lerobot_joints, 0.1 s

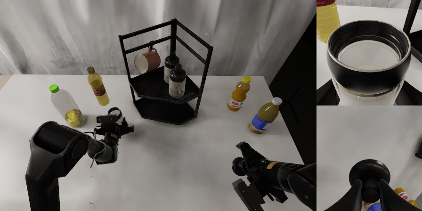R joints 25 50 -41 -3 58 -105, 192 -229 189, 43 11 -90, 70 59 40, 22. L joints -23 120 -39 -29 -55 5, 438 227 43, 91 9 -41, 10 -100 0, 62. Camera 2 1 717, 62 5 -79, 5 -100 -3
{"right_j1.pos": 24.7, "right_j2.pos": 50.0, "right_j3.pos": -40.8, "right_j4.pos": -2.9, "right_j5.pos": 58.2, "right_j6.pos": -105.0, "right_grip.pos": 22, "left_j1.pos": -22.8, "left_j2.pos": 120.1, "left_j3.pos": -38.5, "left_j4.pos": -29.3, "left_j5.pos": -55.4, "left_j6.pos": 4.7, "left_grip.pos": 62}

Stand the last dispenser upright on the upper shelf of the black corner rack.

{"right_j1.pos": 24.7, "right_j2.pos": 50.0, "right_j3.pos": -40.8, "right_j4.pos": -2.9, "right_j5.pos": 58.2, "right_j6.pos": -105.0, "right_grip.pos": 18, "left_j1.pos": -22.7, "left_j2.pos": 116.3, "left_j3.pos": -38.5, "left_j4.pos": -30.0, "left_j5.pos": -55.1, "left_j6.pos": 6.4, "left_grip.pos": 22}
